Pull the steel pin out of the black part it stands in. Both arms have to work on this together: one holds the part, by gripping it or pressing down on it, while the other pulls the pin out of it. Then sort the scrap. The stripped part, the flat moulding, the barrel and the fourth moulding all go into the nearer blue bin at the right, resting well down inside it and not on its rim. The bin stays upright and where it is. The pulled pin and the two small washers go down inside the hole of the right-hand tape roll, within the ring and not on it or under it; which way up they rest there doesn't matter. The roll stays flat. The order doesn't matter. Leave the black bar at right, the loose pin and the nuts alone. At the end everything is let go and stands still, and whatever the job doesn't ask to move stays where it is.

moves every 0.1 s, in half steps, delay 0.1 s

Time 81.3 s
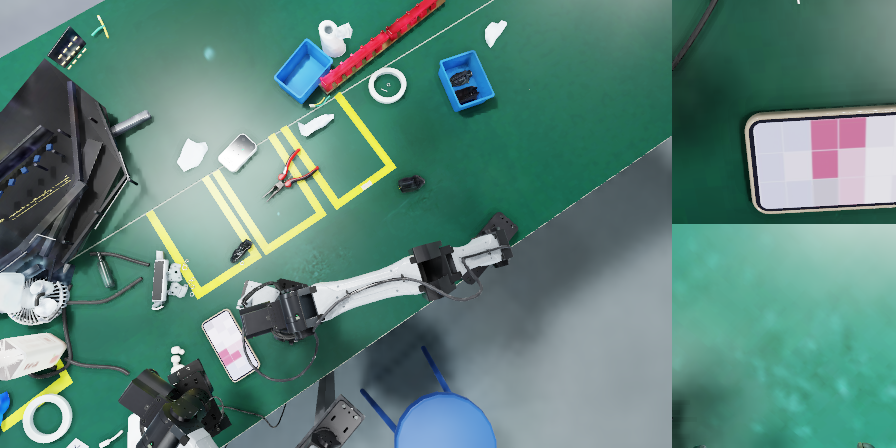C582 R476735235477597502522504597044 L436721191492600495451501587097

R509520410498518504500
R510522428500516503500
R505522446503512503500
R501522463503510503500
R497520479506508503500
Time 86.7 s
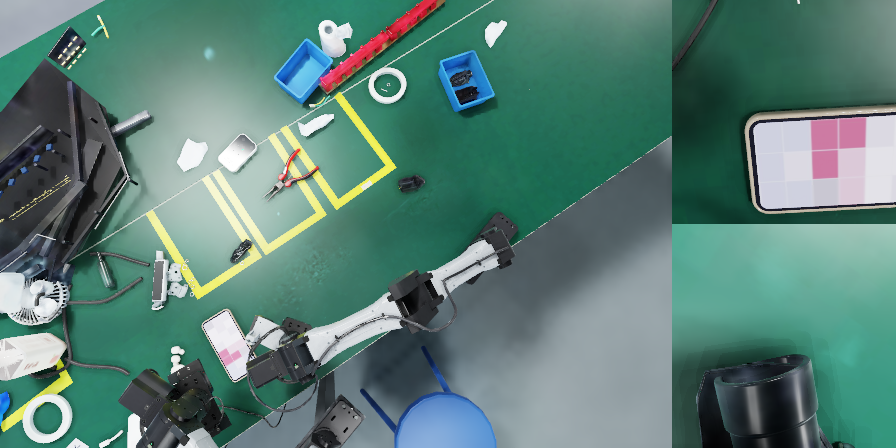C582 R477755216481598507534500594033 L436721191492600495451501587097

R509390513494500514490
R515356525491498517490
R524366543492492512490
R531400564498488504490
R539442575503486494490
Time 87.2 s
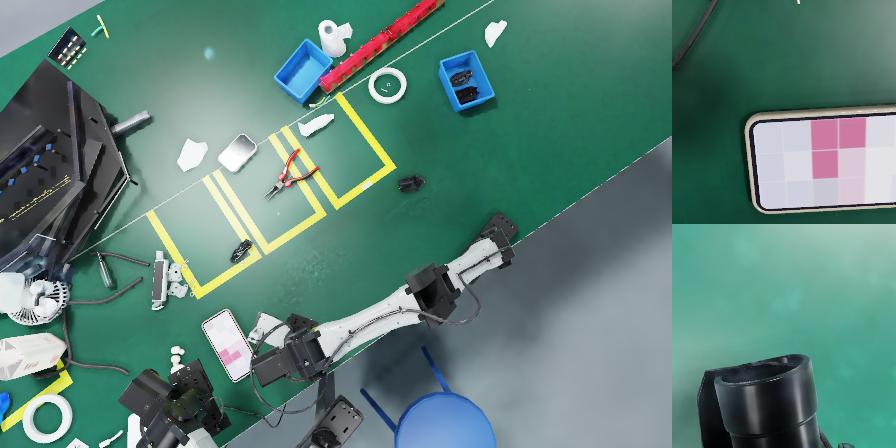C582 R481741220478597505532503595033 L436721191492600495451501587097

R546470577503484489490
R551474576503482489490
R549466571500482492490
R545458570499484496490
R545460570496486496490
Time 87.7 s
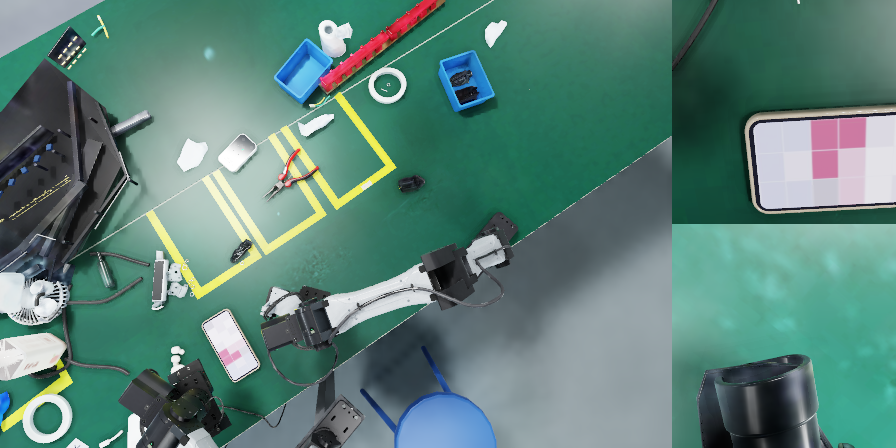C582 R491740236490599508524495597033 L436721191492600495451501587097

R547464571496486496490
R547468571496486496490
R548470570494486497490
R548470567494488497490
R550470569493490498490
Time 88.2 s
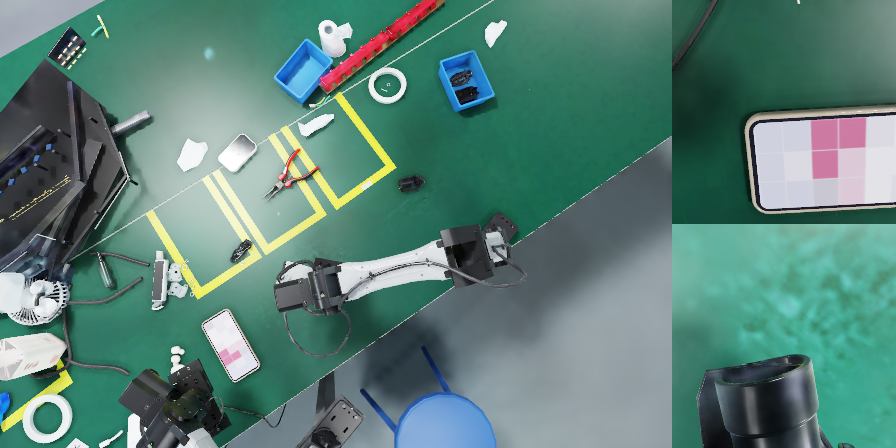C582 R501739251498600507517494598033 L436721191492600495451501587097

R550472569494490500490
R551474570493490501490
R550476569493492501490
R551478567491494502490
R550478566491494502490
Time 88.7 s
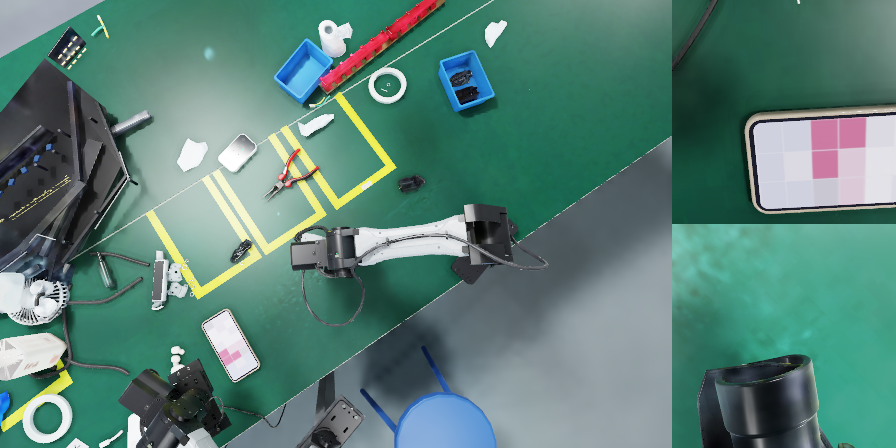C582 R512737267504600505514495599033 L436721191492600495451501587097

R550478566491496502490
R550480566491496505490
R553482566491498505490
R553482566491498505490
R551482564493500507490
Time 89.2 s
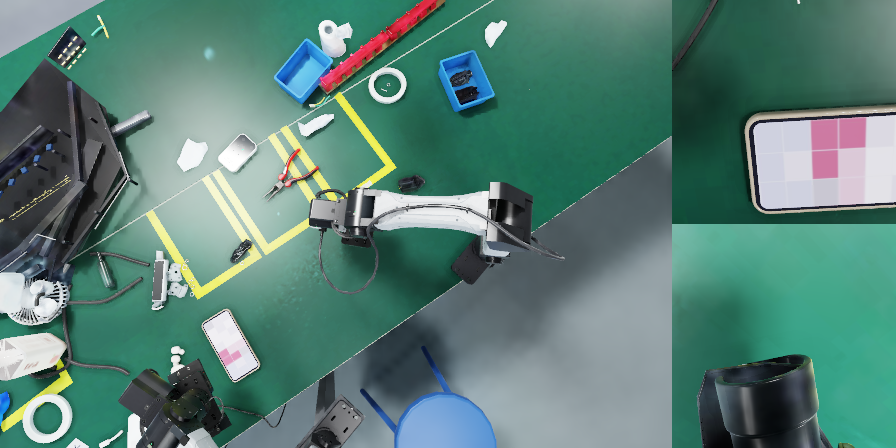C582 R522736283506600500516499599033 L436721191492600495451501587097

R551484562493500507490
R551484562493502510490
R550484563494502511490
R550484563494502511490
R548486561495504513490
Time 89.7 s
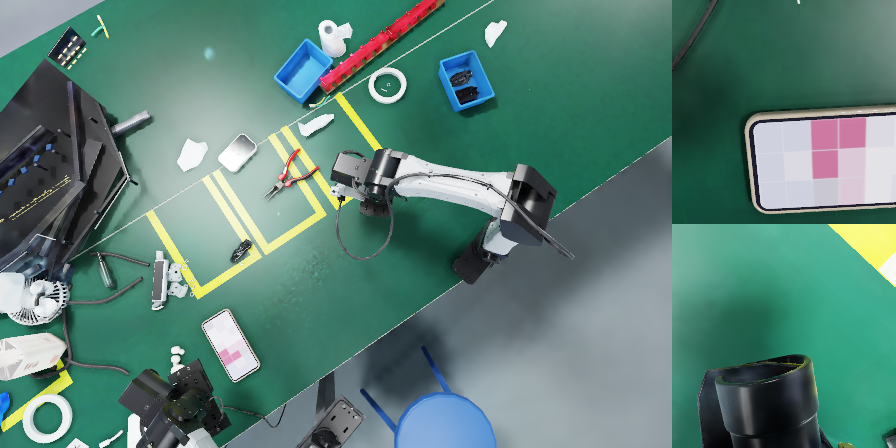C582 R532735298505600496521503598033 L436721191492600495451501587097

R550488563495504513490
R550486560495504513490
R548486561497504514490
R547486560498504515490
R547486560499504514490
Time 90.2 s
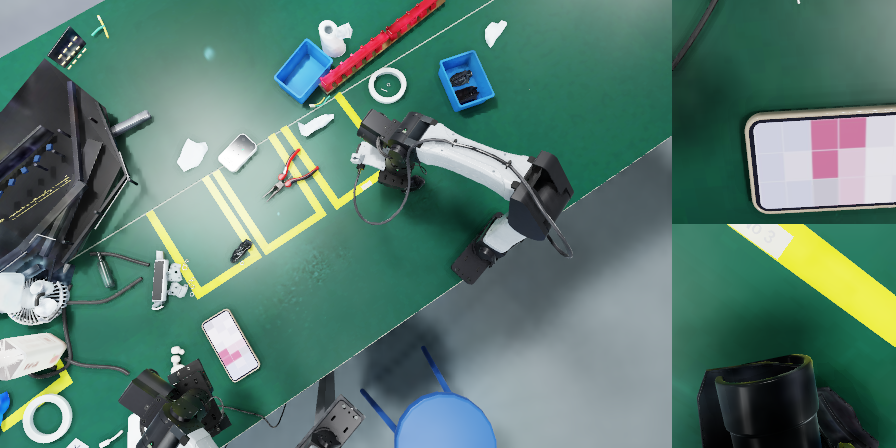C582 R542735313501600493529507596033 L436721191492600495451501587097

R549486559499504514490
R547486560502504514490
R544486563504502516490
R540486564504502516490
R538484568505500517490
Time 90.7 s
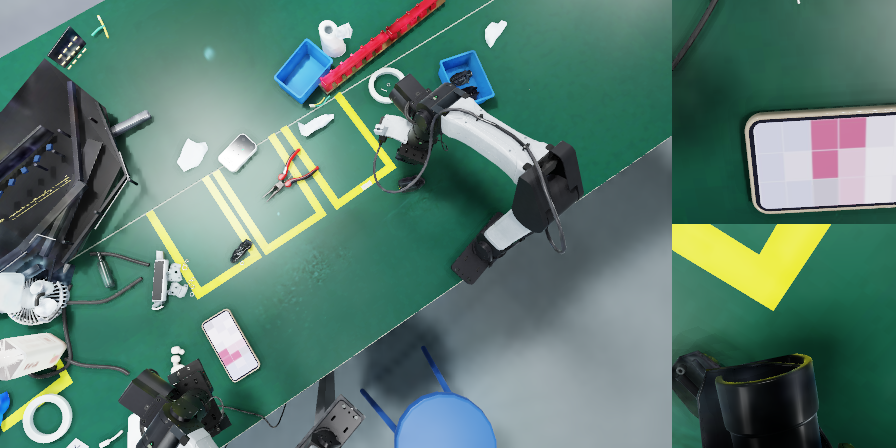C582 R554735327496600492536509593033 L436721191492600495451501587097

R535484571506500516490
R537488572507498513490
R537490572508496512490
R537490572509494510490
R538488574511494509490
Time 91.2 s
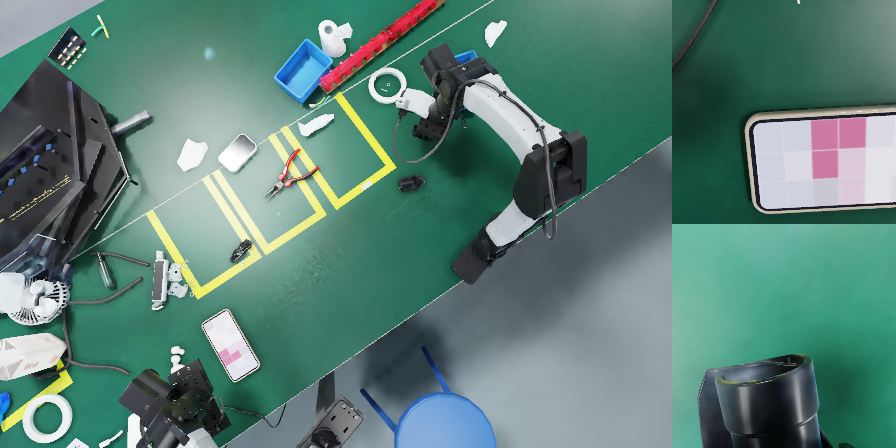C582 R564734342491599495538508592033 L436721191492600495451501587097

R539488575512492508490
R539488575512492508490
R541488574514490506490
R542488575514490506490
R542488575514488506490
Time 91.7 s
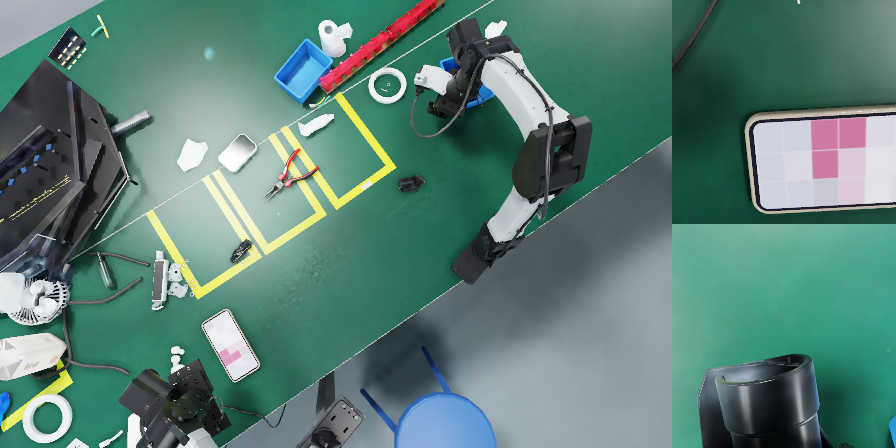C582 R574733357489599501537503593033 L436721191492600495451501587097

R542490575515490505490
R542490575515490505490
R541488574515490505490
R544488577514498503490
R544488577514504503490
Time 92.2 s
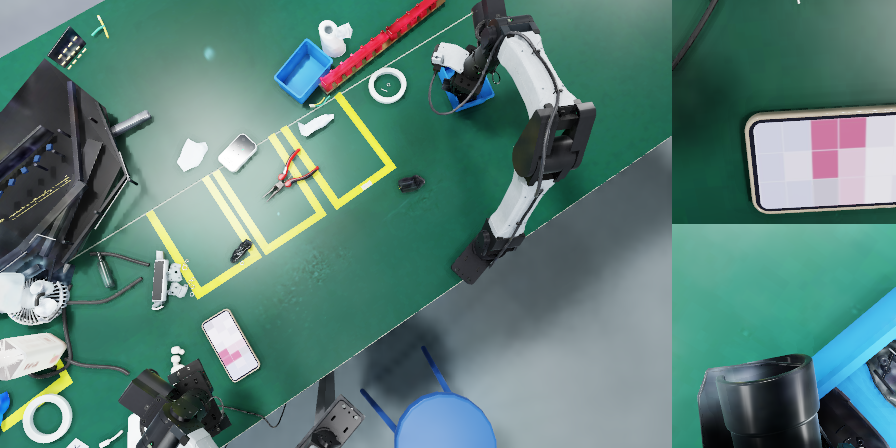C582 R584733373488599509533496594033 L436721191492600495451501587097

R544490574513508505490
R541510565507510505490
R539532557501510504490
R531542545498508504490
R517554528493504504490
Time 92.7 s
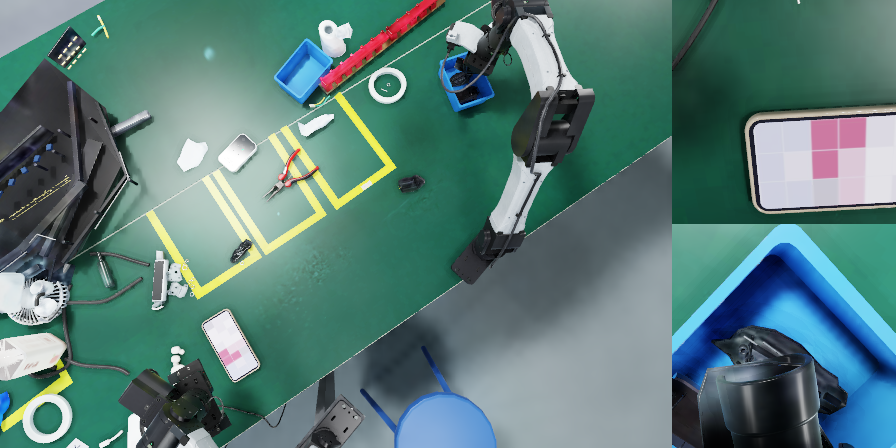C582 R593736387489598514539492592033 L436721191492600495451501587097

R508556517490502504490
R500544511493500504490
R498534504494500505490
R498520504497502506490
R498514507498502504490
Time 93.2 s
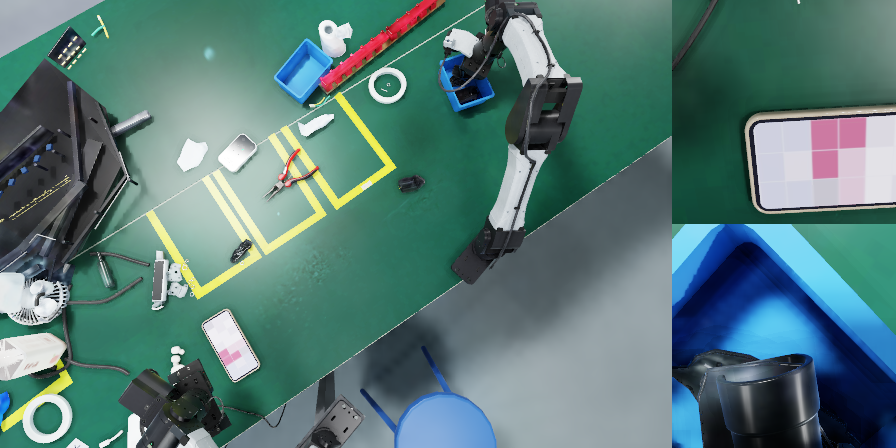C582 R595748389490599506540499592033 L436721191492600495451501587097

R498508507
R500500506
R500494506501502504514
R500494506504502504511
R498494504501502504509
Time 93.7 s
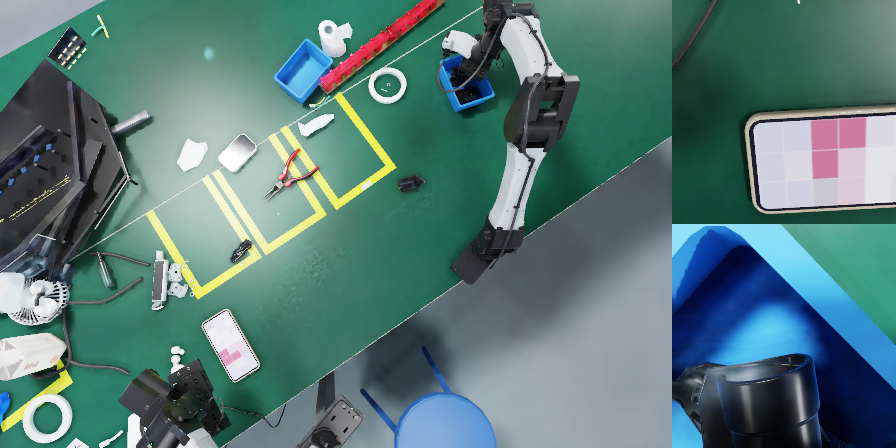C582 R595750389490599505540500592038 L436721191492600495451501587097

R499496501
R499496501
R500496503
R501490501503500503500
R500486500
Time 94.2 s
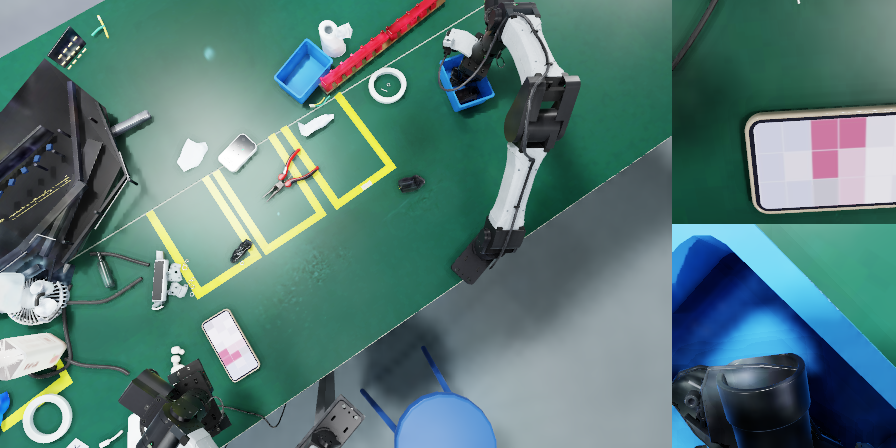C582 R594749390488599506540500591043 L436721191492600495451501587097

R500464497508500500500
R499440499513500499500
R499418499518500499500
R499400501521500499500
R499420499518500499500
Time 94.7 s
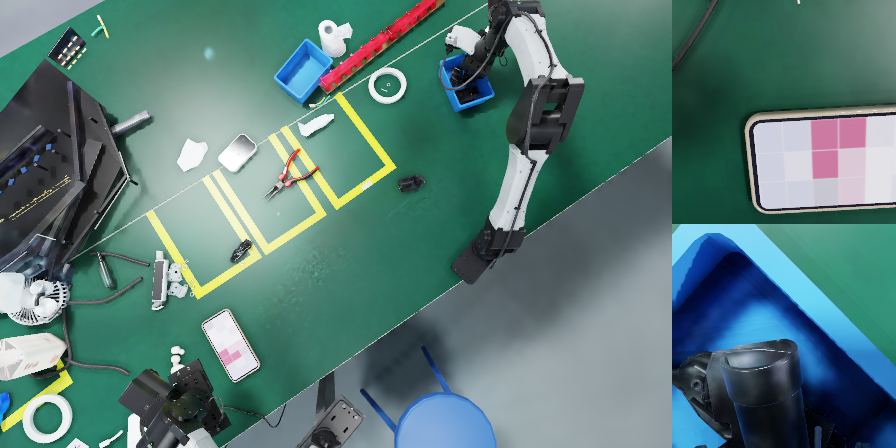C582 R595744390487599510541496591043 L436721191492600495451501587097

R499450496510500499500
R499474490
R499484490
R499484490
R499484490
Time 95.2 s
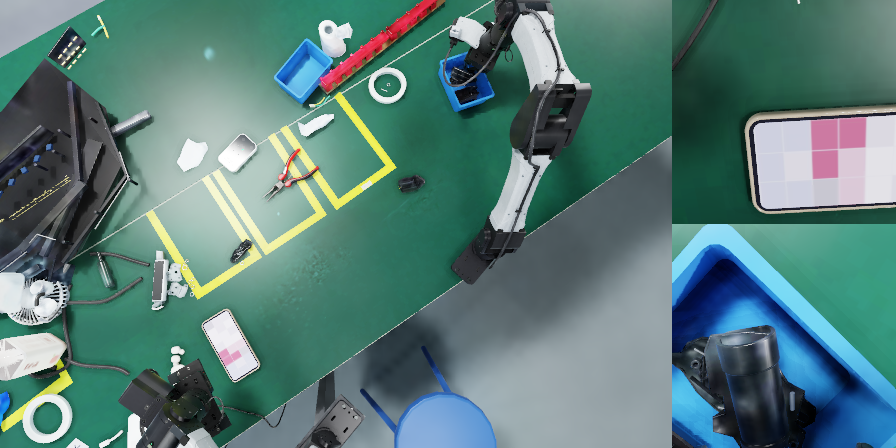C582 R595738391487598515541492591043 L436721191492600495451501587097

R499482493
R499482499
R499488499
hold
hold
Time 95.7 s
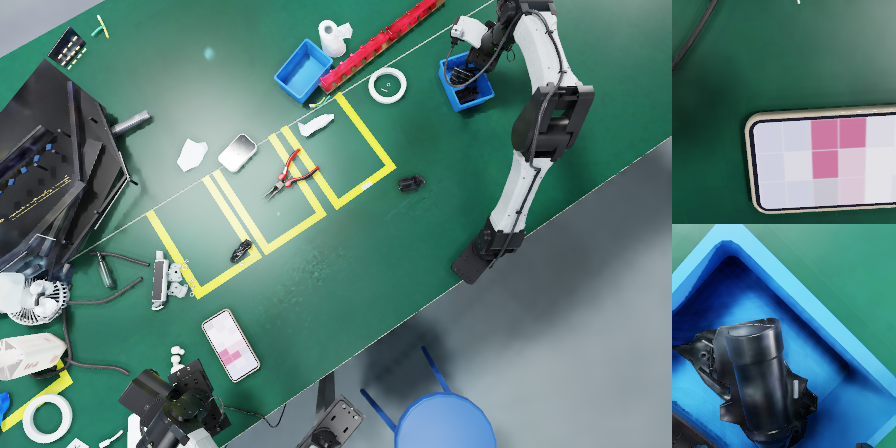C582 R595736390487598516541491591043 L436721191492600495451501587097

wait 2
R492502500500498500500
R463504504501494501500
R422504507503486506500
R365506507505476509500
R316508504506468516500
R275510492506462521500
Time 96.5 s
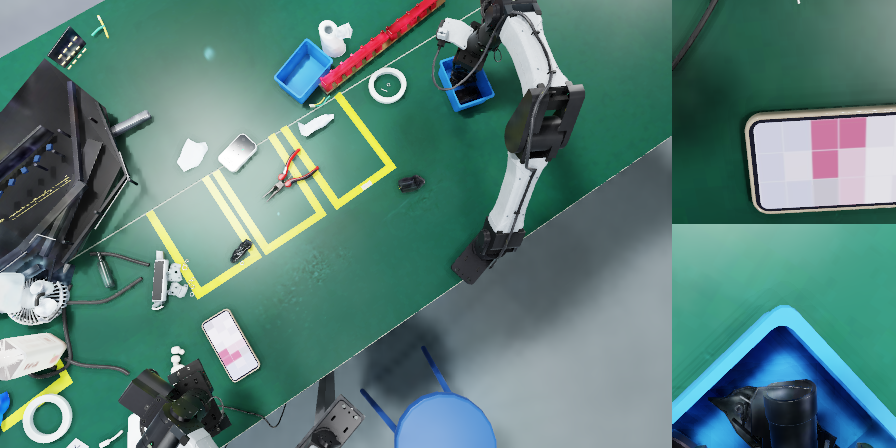C582 R582736390485598516533490594043 L436721191492600495451501587097

R246514473505456526500
R223524445500452527500
R208532407493448528500
R302532430492466521500
R301528406491466522500
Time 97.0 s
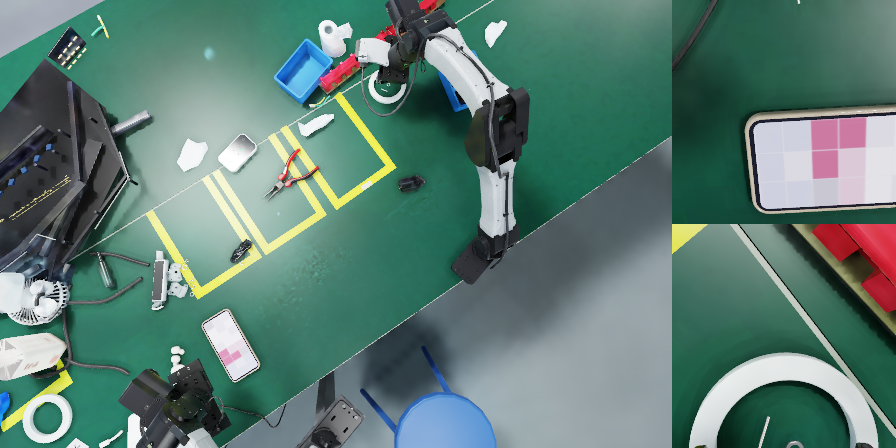C582 R529735378467594512501488599043 L436721191492600495451501587097

R287524375489460524500
R251526319486450526500
R309530346485458519500
R329528326482460516500
R340524315484460518500
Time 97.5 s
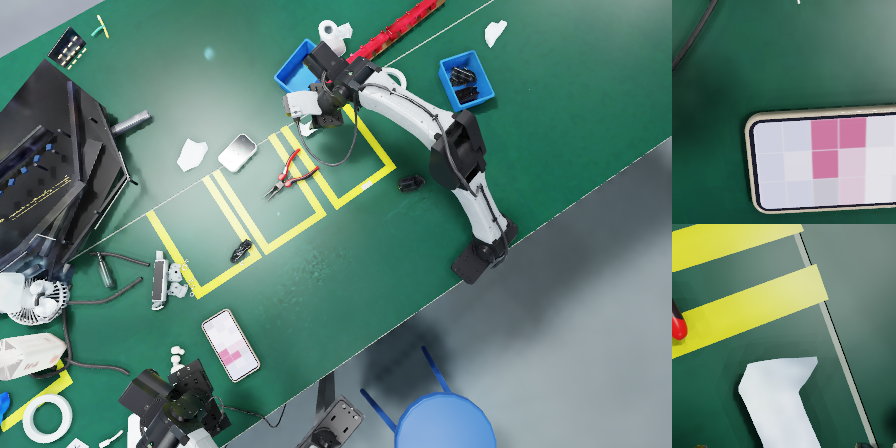C582 R488736347454589496472490595043 L436721191492600495451501587097

R332524274482454519500
R377526314481462512500
R399528310480462511500
R415524320481466509500
R421524309481466509500
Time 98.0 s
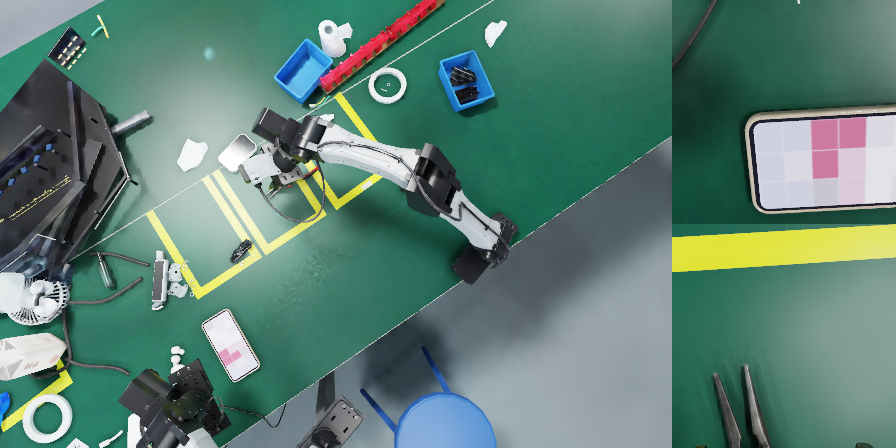C582 R463737309450583476448493585043 L436721191492600495451501587097

R432526299480464508500
R452526332483470505500
R470526397486482502500
R481524455490492501500
R485524489493498501500
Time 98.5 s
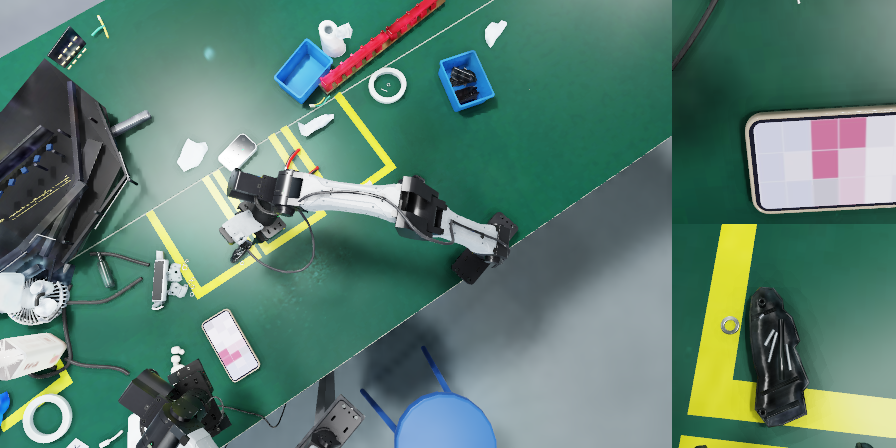C582 R454737276453579460432496573043 L436721191492600495451501587097

R486524497
R487526498
R489526497
R489526497
R493524498
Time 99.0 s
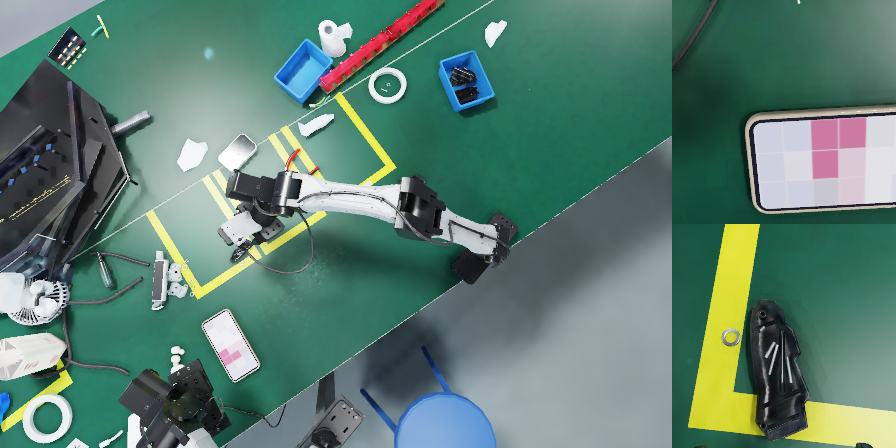C582 R453737275452578459432497573043 L436721191492600495451501587097

R494514500
R496502501
R496496501
R499496501
hold
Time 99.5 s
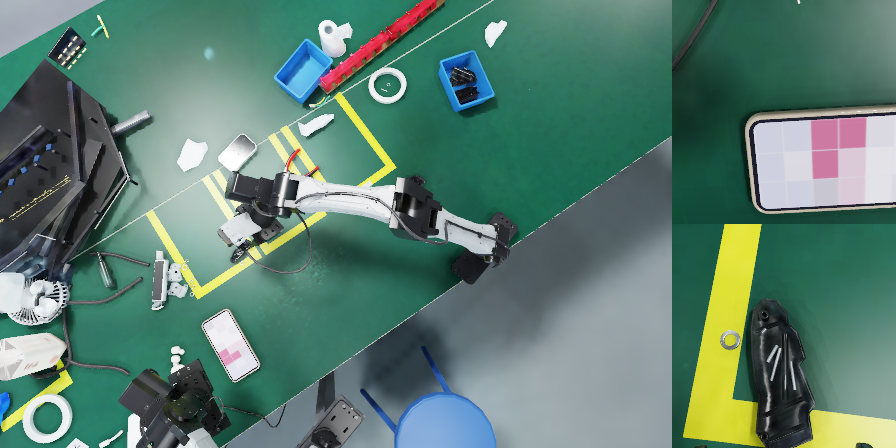C582 R452740274453577457431498573043 L436721191492600495451501587097

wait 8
R488514492506506495511
R478532482510512491511
R475552476510512488507
R483570467508508485500
R492566464506504486500
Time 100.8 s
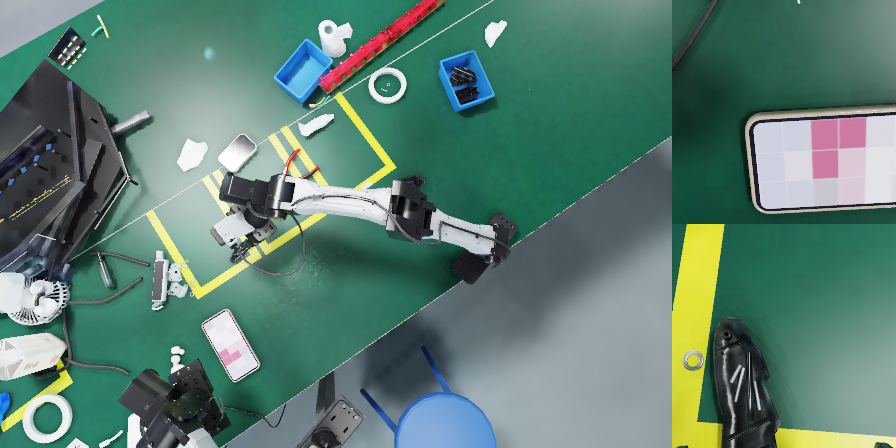C582 R448742275451578462435496576054 L436721191492600495451501587097

R495554474505502490500
R497540481505500493500
R496534484503498494500
R498534483503498494500
R504534480503498494500
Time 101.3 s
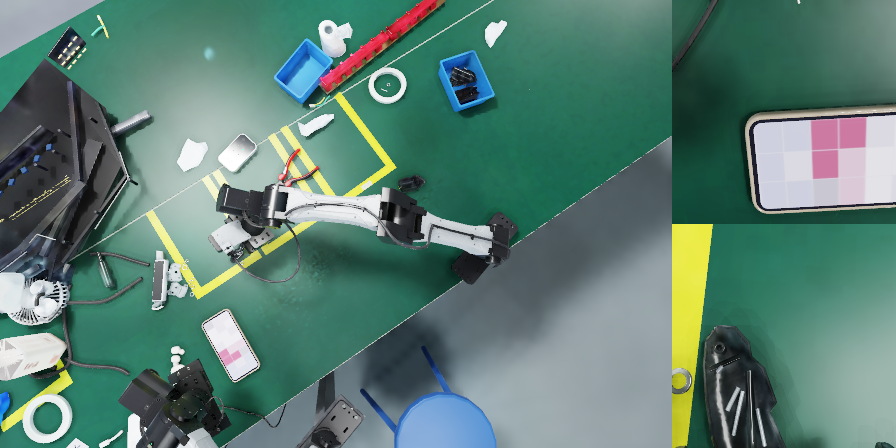C582 R446749273453580464436497577055 L436721191492600495451501587097

R504534480502498493500
R504536480502498493500
R504542480503496492500
R505538479503496492500
R505528479503496494500
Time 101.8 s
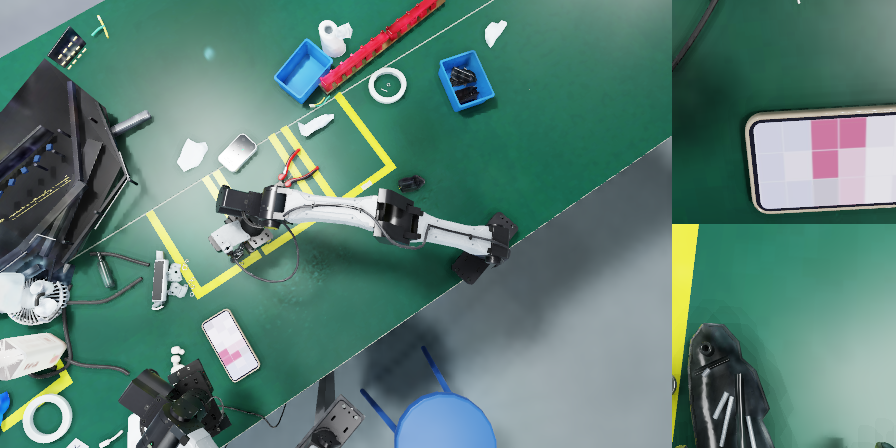C582 R445752273454581464437498577055 L436721191492600495451501587097

R506520480503496494500
R506516480503496494500
R506516480503496494500
R506520480503496494500
R506520483
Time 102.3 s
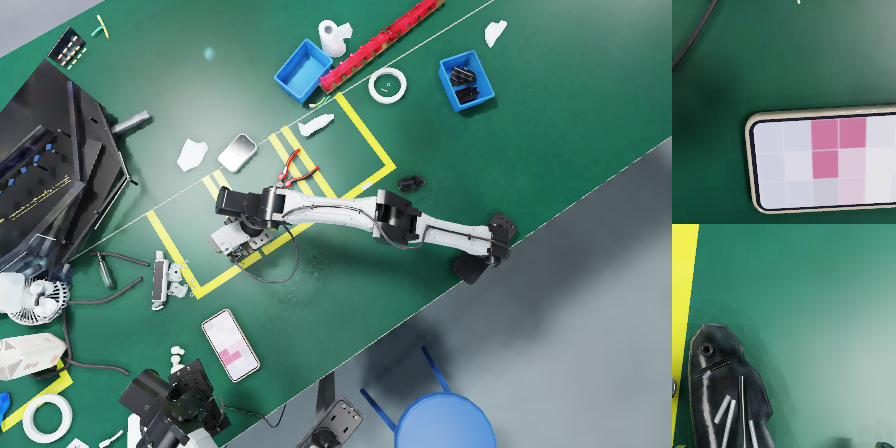C582 R445753272454581464436499577055 L436721191492600495451501587097

R505514490
R501504499
R498498504
R500498503
hold
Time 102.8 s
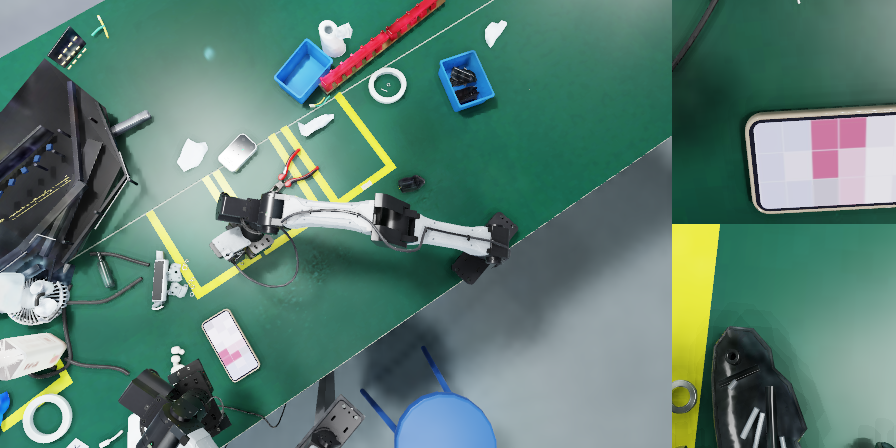C582 R446755270457583464435499576055 L436721191492600495451501587097

R501500501500500500460
R501500501500500500460
R501500501500500500467
R501500501500500500478
R501500501500500500478
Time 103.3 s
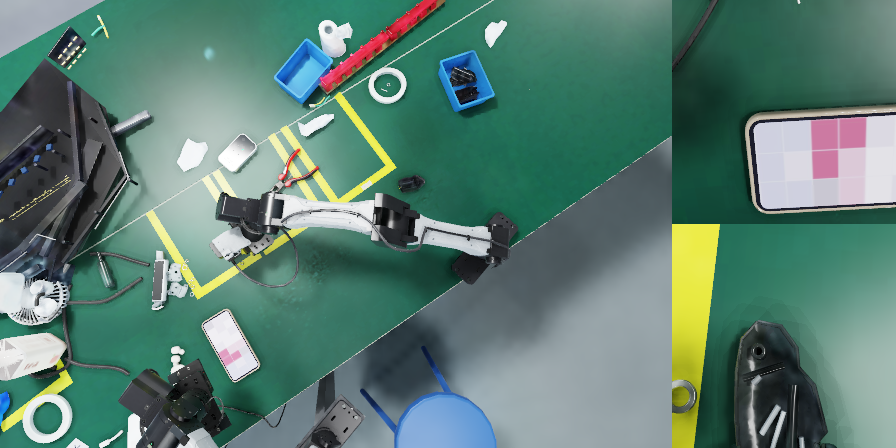C582 R446755270457583464435499576023 L436721191492600495451501587097

R501500501500500500478
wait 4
R501462501500500506490
R501424501501500510490
R515390513501502513490
R524356526504506516490
R537362540504506513490
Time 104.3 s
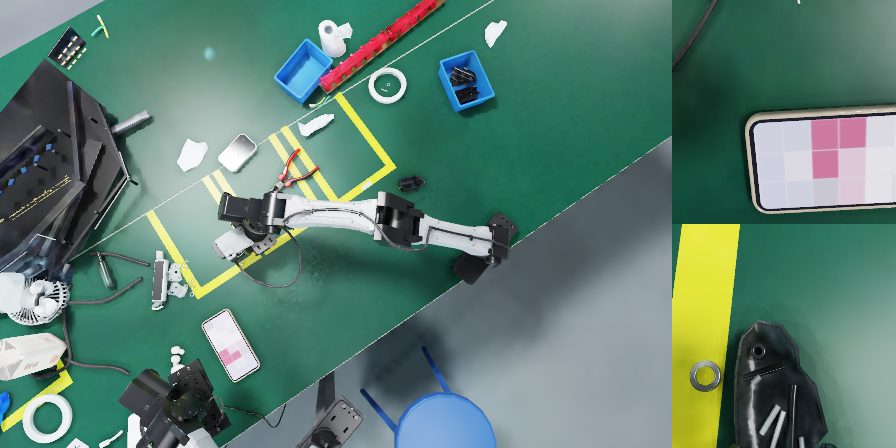C582 R449752270458583464435500576023 L436721191492600495451501587097

R546388558505508509490
R555432566506508500490
R564464566506510495490
R568472562506508492490
R568464559506508495490
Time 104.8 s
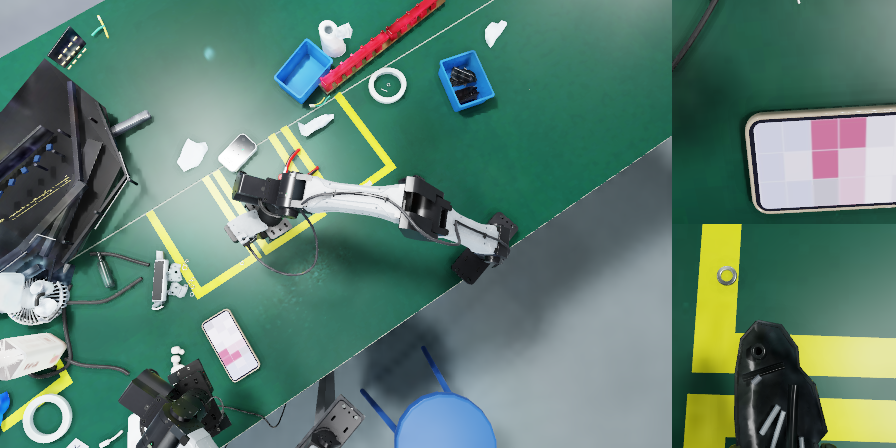C582 R460740279458585468439499579023 L436721191492600495451501587097

R566456559506508497490
R567454561506510500490
R567458561504510499490
R567460561504510499490
R567462561506510500490
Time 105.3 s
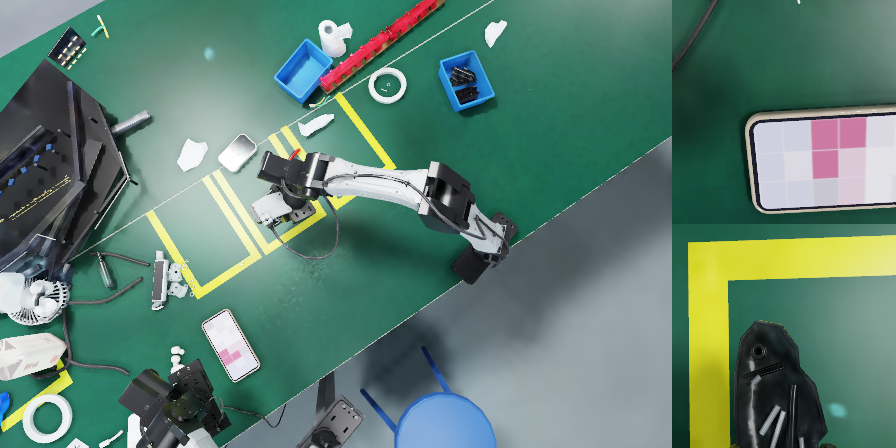C582 R475739290463588472444503583023 L436721191492600495451501587097

R570466558507510499490
R567466558507512499490
R568466559506512500490
R570468558504512499490
R570468558506514500490
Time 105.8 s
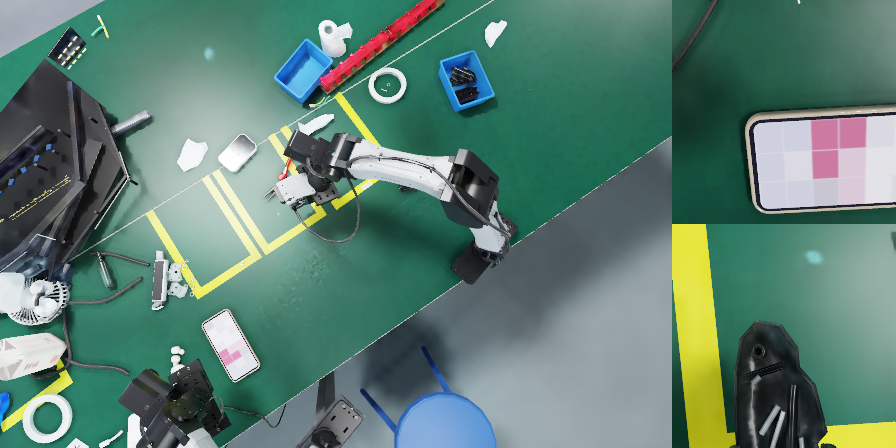C582 R490738301465591476451504587023 L436721191492600495451501587097

R570470558506514500490
R568470557506514500490
R570470558506514500490
R571474557506514500490
R571474557506514500490
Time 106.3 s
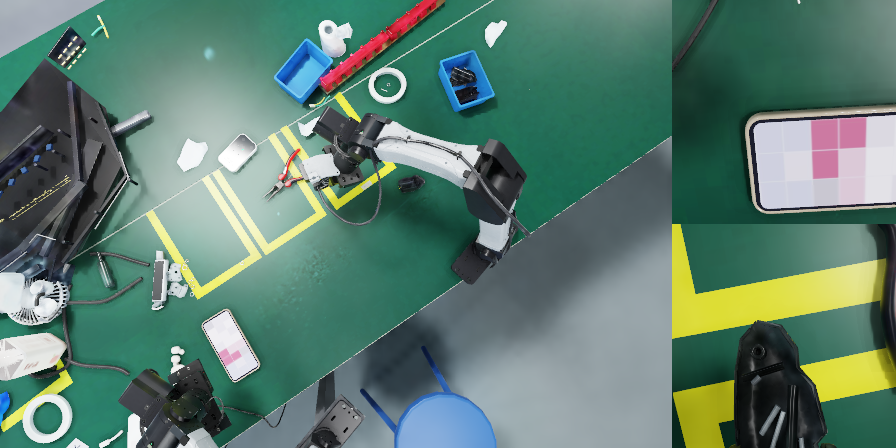C582 R504737312466592481460504591023 L436721191492600495451501587097

R571474554507516499490
R573476555508516500490
R571476554508516500490
R573476555507518502490
R573476555507518502490
